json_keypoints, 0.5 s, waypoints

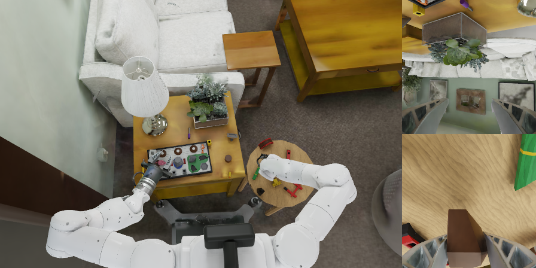R 442 -361 44, 36 -32 -88, 65 76 0, 34. L 450 204 229, 86 -44 -26, 46 89 -1, 43. Camera 17 59 1433, 40 -2 -92, -7 -100 -1
{"right": {"points": [398.6, -323.3, 148.7, 424.7, -381.8, 43.7, 459.7, -341.0, 43.5]}, "left": {"points": [347.3, 257.2, 260.2, 464.7, 231.9, 229.0, 435.7, 175.8, 229.3]}}

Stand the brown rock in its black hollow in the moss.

{"right": {"points": [400.8, -323.0, 179.6, 431.6, -377.8, 75.1, 459.8, -345.0, 75.1]}, "left": {"points": [347.0, 256.9, 260.4, 464.3, 231.7, 229.0, 435.7, 175.9, 229.4]}}
